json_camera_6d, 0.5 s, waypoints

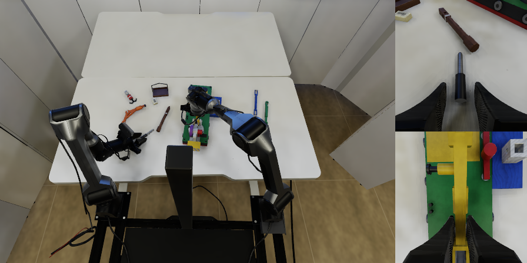R 0 -83 1047, 1 19 98, 99 11 -3, 12. L -264 28 1077, 58 -24 78, 71 62 -34, 32. Camera 968, 2 -50 -87
{"right": {"position": [0.000, -0.083, 1.047], "rotation": [0.112, -0.976, 0.188, 0.994, 0.108, -0.034], "gripper": 0.012}, "left": {"position": [-0.264, 0.028, 1.077], "rotation": [0.402, -0.747, -0.529, 0.706, 0.621, -0.341], "gripper": 0.032}}

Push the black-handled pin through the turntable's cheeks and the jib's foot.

{"right": {"position": [-0.002, -0.082, 1.046], "rotation": [0.115, -0.976, 0.183, 0.993, 0.113, -0.022], "gripper": 0.000}, "left": {"position": [-0.262, 0.024, 1.068], "rotation": [0.414, -0.743, -0.526, 0.700, 0.629, -0.338], "gripper": 0.000}}
